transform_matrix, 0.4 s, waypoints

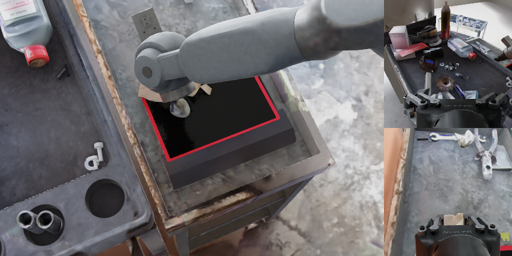R 588 2 -144, 50 0 -87, 18 -98 11, 36. L 291 455 174, 73 -33 -59, -38 -92 5, 102. Camera 79 25 865, 31 -6 -95, -18 -98 0
right matrix: 0.847 0.178 0.500 0.588 0.208 -0.978 -0.005 0.002 0.489 0.108 -0.866 -0.144; gripper: 0.036
left matrix: 0.565 -0.380 0.733 0.291 -0.190 -0.924 -0.332 0.455 0.803 0.048 -0.594 0.174; gripper: 0.102

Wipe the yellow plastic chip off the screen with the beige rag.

right matrix: 0.859 0.188 0.477 0.598 0.207 -0.978 0.013 0.010 0.469 0.087 -0.879 -0.147; gripper: 0.000
